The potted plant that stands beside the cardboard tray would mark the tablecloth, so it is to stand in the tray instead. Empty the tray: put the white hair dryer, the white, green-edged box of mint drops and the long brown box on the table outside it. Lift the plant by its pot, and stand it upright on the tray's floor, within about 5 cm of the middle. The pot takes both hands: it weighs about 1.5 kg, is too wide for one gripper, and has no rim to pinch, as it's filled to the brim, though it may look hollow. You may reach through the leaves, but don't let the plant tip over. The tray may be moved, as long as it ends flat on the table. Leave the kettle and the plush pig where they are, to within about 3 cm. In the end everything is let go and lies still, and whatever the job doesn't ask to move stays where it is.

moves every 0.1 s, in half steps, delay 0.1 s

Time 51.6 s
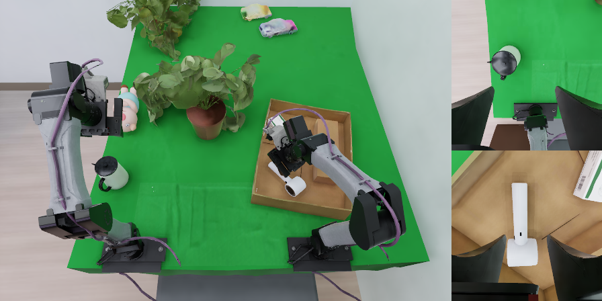C560 R553727358481592533577493564059 L412671359497588547600504498087

R502556485476498491500
R502556485476500491500
R504550483479500492500
R503538486482500494500
R503530489486500497500
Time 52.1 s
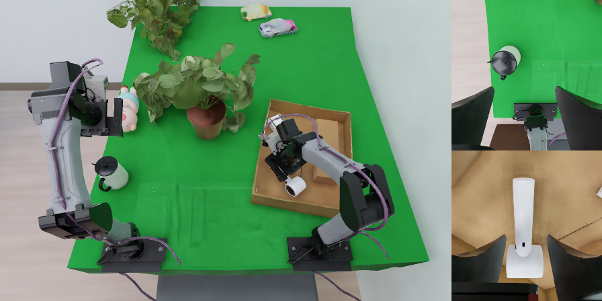C560 R554738355487597519576498565059 L412671359497588547600504498087

R502520492491500496484
R500514493494500499484
R500508496496500500491
R501506497
R501504497
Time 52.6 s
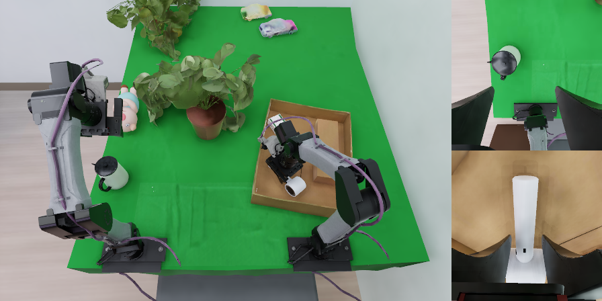C560 R554740354488598516576499565044 L412671359497588547600504498087

hold
hold
hold
hold
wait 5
R497500499500500500460
